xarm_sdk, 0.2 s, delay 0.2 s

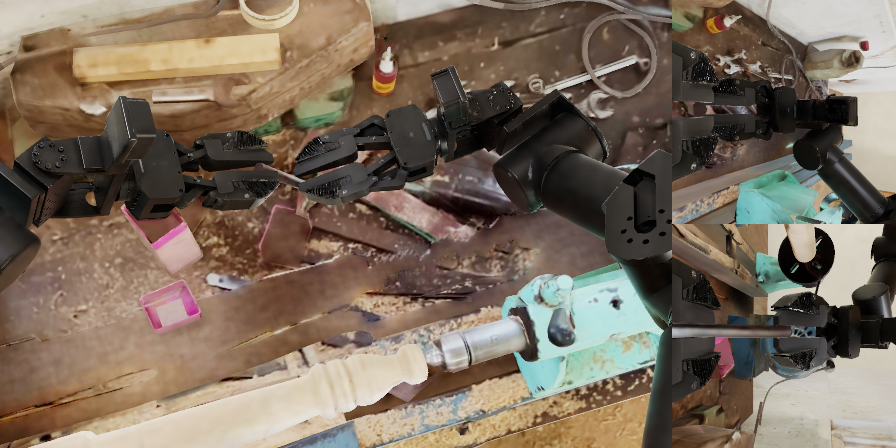R 508 -95 253, -2 100 -9, 100 2 0, 11. L 508 -45 316, 2 -89 -46, -100 -2 0, 13. Camera 144 -26 1121, 32 -9 -94, -28 -96 0
right.set_servo_cartesian([508.2, -95.4, 253.4, 179.7, -85.0, 91.4])
right.set_gripper_position(118)
left.set_servo_cartesian([507.7, -45.5, 316.3, -179.9, -62.6, -88.8])
left.set_gripper_position(137)

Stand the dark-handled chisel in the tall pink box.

right.set_servo_cartesian([508.4, -95.5, 253.7, 180.0, -85.0, 91.6])
right.set_gripper_position(438)
left.set_servo_cartesian([507.9, -43.5, 313.9, -180.1, -62.3, -88.6])
left.set_gripper_position(0)
